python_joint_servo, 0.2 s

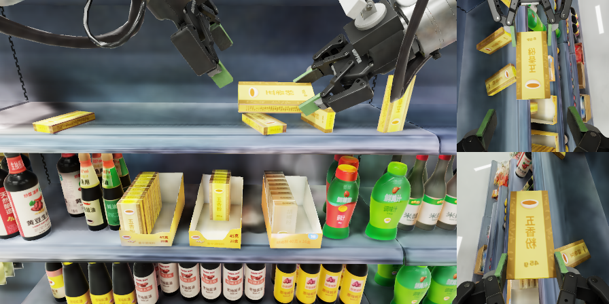R joints 4 -42 13 -149 65 128 -120, 405 -99 434, 34 73 -60, 87 0 49, 57. L joints -43 -41 5 -143 -10 145 69, 377 32 486, 43 -54 -72, -86 -1 -51, 86. Camera -74 27 520, 93 1 -37, 1 -100 0
right.servo_j([0.064, -0.728, 0.219, -2.595, 1.135, 2.240, -2.089])
right.gripper.move(0.057)
left.servo_j([-0.746, -0.713, 0.079, -2.503, -0.183, 2.533, 1.199])
left.gripper.move(0.086)

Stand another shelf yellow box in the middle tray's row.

right.servo_j([0.070, -0.734, 0.219, -2.602, 1.139, 2.256, -2.088])
right.gripper.move(0.043)
left.servo_j([-0.743, -0.715, 0.077, -2.501, -0.184, 2.517, 1.205])
